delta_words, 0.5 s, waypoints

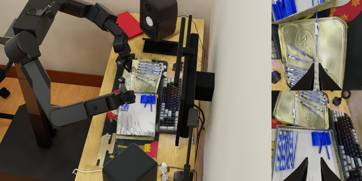R -18 1624 1441, 43 65 63, 89 -42 -17, 23. L -34 1650 1668, 30 91 -28, -91 36 21, 8. Camera 1726, 0 74 68, 100 0 0

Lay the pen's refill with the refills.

R right 1 down 3 away 4 tipaway 0 open 1 L down 9 away 14 tipnear 2 close 8
